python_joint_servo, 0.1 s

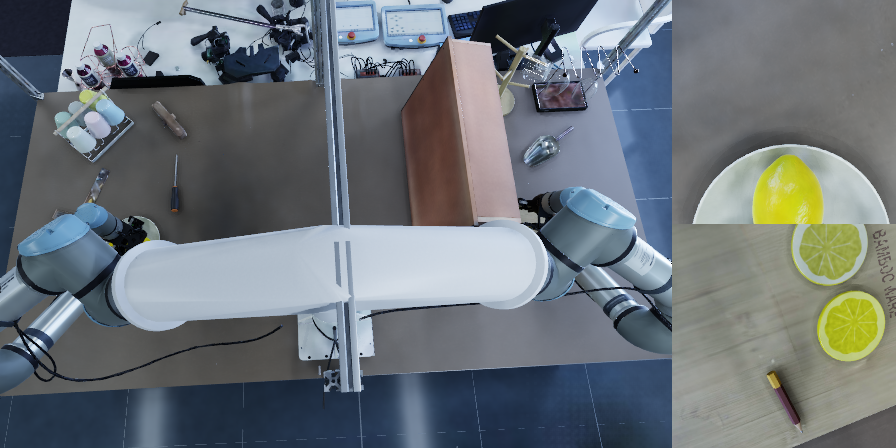R joints 58 -116 94 -23 119 -115, 348 -721 77, 25 10 -96, 23 96 16, 48. L joints -54 -61 -108 -133 -125 74, 294 688 103, 0 0 -100, -86 51 0, 87. Camera -170 -5 1633, 31 -1 -95, -6 -100 0
right.servo_j([1.009, -2.027, 1.646, -0.404, 2.077, -1.999])
right.gripper.move(0.048)
left.servo_j([-0.937, -1.068, -1.892, -2.316, -2.180, 1.283])
left.gripper.move(0.087)

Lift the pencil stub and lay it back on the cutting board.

right.servo_j([1.011, -2.036, 1.713, -0.547, 2.088, -2.310])
left.gripper.move(0.086)
